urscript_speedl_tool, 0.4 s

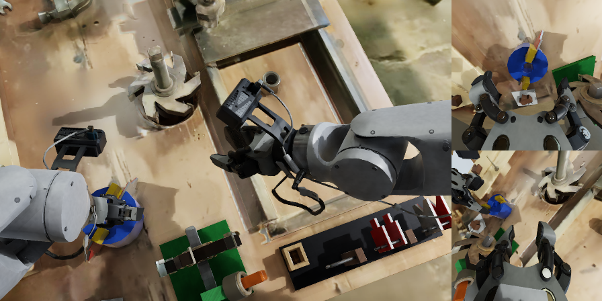R -5 655 222, -78 58 23, 47 31 83, 45. L -205 697 128, 1 99 15, 100 0 -6, 119. Camera 798, 0 95 32, 100 0 0

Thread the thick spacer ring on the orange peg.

speedl(in_tool([0.078, 0.083, 0.097, -0.36, -0.27, -0.10]), a=5) # right
rq_move(157) # right
speedl(in_tool([0.000, 0.000, 0.000, 0.00, 0.00, 0.00]), a=5) # left
rq_move(1) # left
